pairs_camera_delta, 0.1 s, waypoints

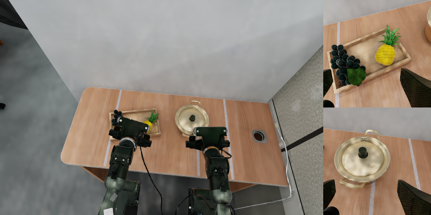R 177 119 808, 0 -29 96, 100 -1 -1, 85. L -119 102 813, 3 -23 97, 96 29 4, 93. Camera 931, 3 -50 -86

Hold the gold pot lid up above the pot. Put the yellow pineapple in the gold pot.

R: position x=-8 y=-51 z=+27 rotation rx=-13.0 ry=-1.4 rz=+0.1 grip=-29 | L: position x=+17 y=-25 z=+32 rotation rx=-17.9 ry=-0.9 rz=+4.8 grip=-9
